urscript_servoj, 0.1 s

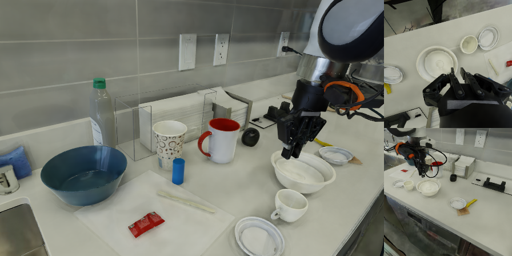R joints -10 -10 6 -150 11 140 2, 430 -19 107, 2 11 -99, 24 96 11, 26. Camera 221 490 396, 66 -61 -44, -65 -76 6
servoj([-0.1825, -0.1706, 0.0985, -2.6094, 0.1853, 2.4513, 0.0309])
rq_move(180)

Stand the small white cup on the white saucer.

servoj([-0.1892, -0.2383, 0.1387, -2.6285, 0.1606, 2.4066, 0.2790])
rq_move(61)
